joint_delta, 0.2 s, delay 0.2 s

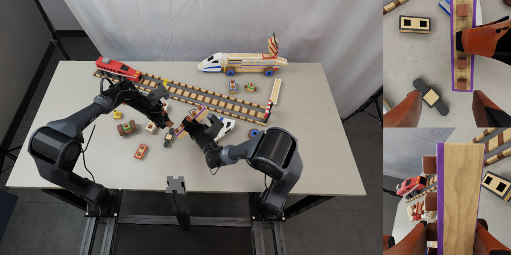R joints 54 100 -30 43 -47 45, 285 -18 122, 83 42 -37, -7 -58 -81, 43. L joints -25 90 -62 -34 54 52, 274 71 160, 9 -52 -85, -85 -48 20, 50. Camera -192 -49 903, 50 3 -86, 3 -100 -2

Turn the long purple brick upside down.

R505491516520432494486 L480535478465514540501
